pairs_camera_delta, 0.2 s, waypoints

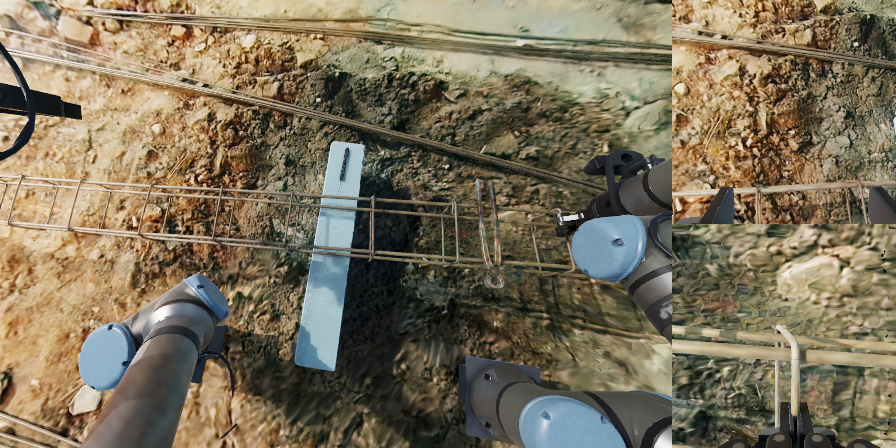R 500 16 598, 7 31 95, 100 1 -8, 5. L -438 -177 424, 14 -19 97, 99 12 -12, 87. Camera 689, -7 -31 -95

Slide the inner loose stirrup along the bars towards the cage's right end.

R: position x=+8 y=+0 z=-1 rotation rx=-0.1 ry=+0.0 rz=-0.1 grip=-5
